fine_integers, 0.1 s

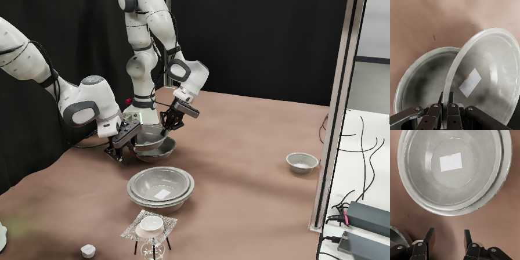R 274 -76 161, 11 29 -95, -34 -89 -31, 45. L 264 236 124, -38 -43 -82, -57 -59 57, 7. Camera 984 -1109 860, -35 83 -43, 92 39 0
27436,-7624,16081,-27802,5157,-805,4480,26370,23615,12380,23754,-9489,-2704,716

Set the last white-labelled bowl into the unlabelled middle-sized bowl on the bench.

25418,-4862,15359,-27541,5986,-960,4433,27029,28116,11013,23964,-9736,-2913,0
